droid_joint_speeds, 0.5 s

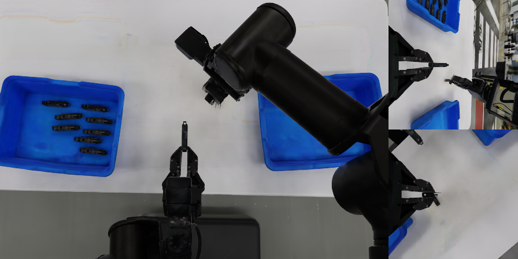R joints -81 -9 85 -58 -81 80 -5, 505 -46 70, 6 5 -100, 74 -67 1, 13. L joints -1 28 -51 -136 54 33 79, 348 31 115, 79 0 -61, 1 -100 1, 13. Camera 300 8 851, 14 0 -99, 2 -100 0

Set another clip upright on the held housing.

[0.23, -0.08, -0.38, -0.04, -1.74, -0.28, -2.13, 1.00, 0.11, -0.08, 0.10, -0.02, -0.09, 0.11, -0.08, 1.00]
